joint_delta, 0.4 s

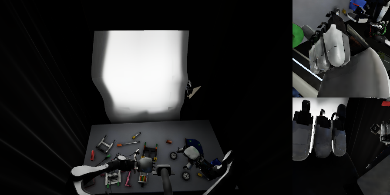R joints -85 -50 54 11 79 -44, 353 -211 106, -2 75 -66, -93 -25 -27, 95, tips 25 138 74, 29 14 84, 25 75 10, 40 75 -2, 55 74 -18. L joints 40 -56 49 76 -38 37, 300 56 97, -31 -9 -95, -6 -99 11, 41, tips 34 -106 71, 34 -39 74, 16 -73 11, 30 -72 -4, 44 -72 -18. Camera -56 55 1193, 70 -2 -71, -4 -100 -2

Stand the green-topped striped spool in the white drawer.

L484506498620499442459
